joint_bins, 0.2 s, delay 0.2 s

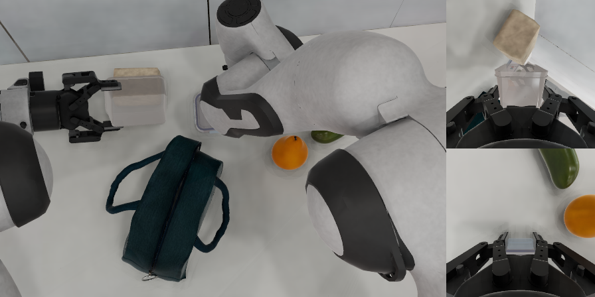R joints 20 32 -4 -116 -12 142 74, 562 -116 24, -3 -18 -98, -100 4 2, 43. L joints 1 43 17 -110 -81 86 -16, 561 172 91, 7 -98 -21, 58 -13 80, 74. Camera 99 20 1017, 35 -4 -93, -11 -99 0

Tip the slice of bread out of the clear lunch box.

128 127 128 127 128 129 128 8 126 116 131 119 131 127 107 101
